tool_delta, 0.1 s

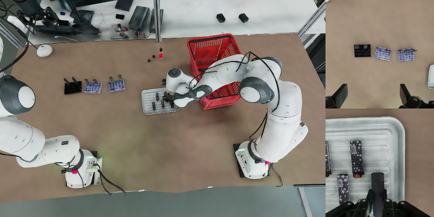R 52 1143 554, 0 100 -2, 99 0 14, 21. L -570 635 706, 1 100 -1, 99 -1 15, 88. Camera 1166, -1 91 41, 100 1 0

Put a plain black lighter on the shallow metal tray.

R500500500500500500479
